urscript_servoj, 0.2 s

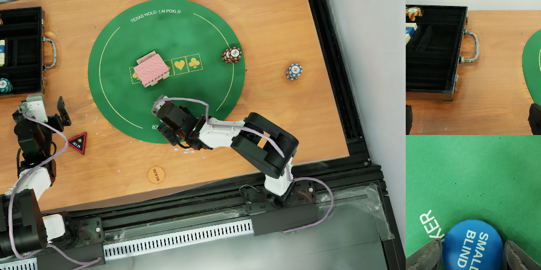R joints 48 101 44 1 7 10, 275 -31 15, 45 33 -83, 59 -81 0, 46. L joints 2 79 19 37 4 1, 367 305 108, 91 -5 -41, -4 -100 2, 89. Camera -138 -54 1417, 25 -5 -97, -18 -98 0
servoj([0.8341, 1.7656, 0.7726, 0.0130, 0.1250, 0.1689]) # right
rq_move(125) # right
servoj([0.0353, 1.3784, 0.3308, 0.6439, 0.0760, 0.0096]) # left
rq_move(0) # left

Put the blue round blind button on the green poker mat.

servoj([0.8371, 1.7541, 0.7807, -0.0139, 0.1305, 0.1689]) # right
rq_move(157) # right
servoj([-0.0145, 1.1781, 0.3889, 0.1793, 0.0525, 0.0416]) # left
